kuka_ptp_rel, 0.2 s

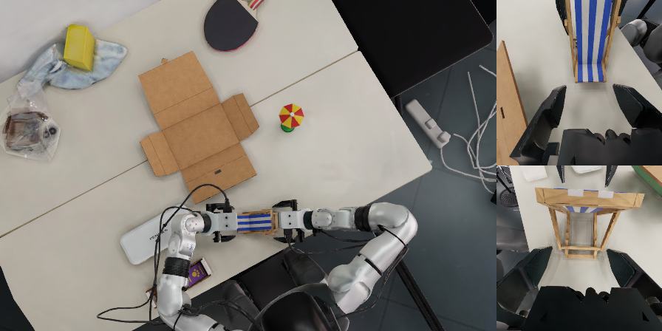R joints -55 -86 90 -30 59 -3 2, 205 -89 27, 34 68 -65, 88 -47 -2, 81. L joints -74 42 -69 22 -27 2 -69, 267 18 48, -29 -58 -77, -89 45 0, 69. Camera 223 -8 1354, 12 -7 -99, -50 -87 0

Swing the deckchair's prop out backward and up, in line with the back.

R: PTP_REL {A1 -0.27, A2 1.91, A3 -0.12, A4 0.97, A5 0.23, A6 0.71, A7 -0.54}
R: GRIP(82.3)
L: PTP_REL {A1 0.36, A2 -0.99, A3 -0.40, A4 0.39, A5 0.33, A6 -0.05, A7 0.81}
L: GRIP(69.9)
